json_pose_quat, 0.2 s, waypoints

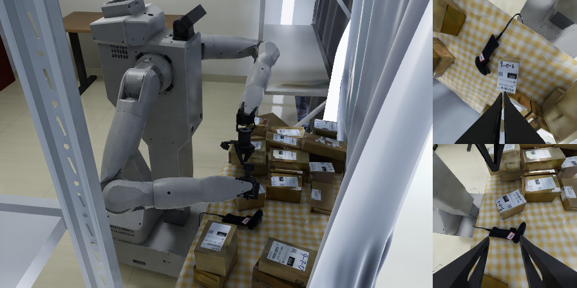R 420 -233 235, -14 70 -70, 99 12 -8, 52. L 371 -52 233, 6 -27 -96, -54 80 -25, 3. Base. Camera 622 -1332 1225, -23 79 -56, 96 28 0
{"right": {"position": [0.420, -0.233, 0.235], "rotation": [0.313, -0.622, -0.681, -0.226], "gripper": 0.052}, "left": {"position": [0.371, -0.052, 0.233], "rotation": [0.011, 0.283, -0.949, 0.137], "gripper": 0.003}, "base": [0.000, 0.000, 0.000]}

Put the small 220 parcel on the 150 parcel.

{"right": {"position": [0.426, -0.198, 0.218], "rotation": [0.322, -0.581, -0.715, -0.218], "gripper": 0.057}, "left": {"position": [0.381, -0.032, 0.212], "rotation": [-0.027, 0.252, -0.953, 0.168], "gripper": 0.002}}
